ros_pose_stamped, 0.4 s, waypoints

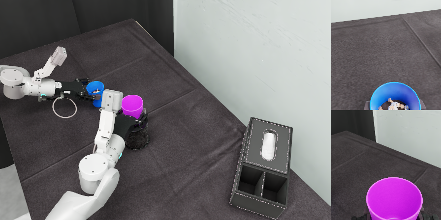R 504 26 147, 68 69 -24, 71 -71 0, 57. L 457 242 66, 89 -15 -43, -17 -99 0, 58. Camera 311 -484 773, 33 56 -76, 86 -51 0
right_pose: {position: {x: 0.5045, y: 0.0255, z: 0.1467}, orientation: {x: -0.728, y: -0.301, z: -0.568, w: 0.238}}
right_gripper: {position: 0.0574}
left_pose: {position: {x: 0.4566, y: 0.2422, z: 0.0665}, orientation: {x: 0.841, y: -0.072, z: 0.534, w: 0.044}}
left_gripper: {position: 0.0580}

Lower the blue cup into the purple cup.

right_pose: {position: {x: 0.5040, y: 0.0269, z: 0.1446}, orientation: {x: -0.729, y: -0.303, z: -0.566, w: 0.238}}
right_gripper: {position: 0.0404}
left_pose: {position: {x: 0.4591, y: 0.2308, z: 0.1082}, orientation: {x: 0.841, y: -0.072, z: 0.534, w: 0.042}}
left_gripper: {position: 0.0437}
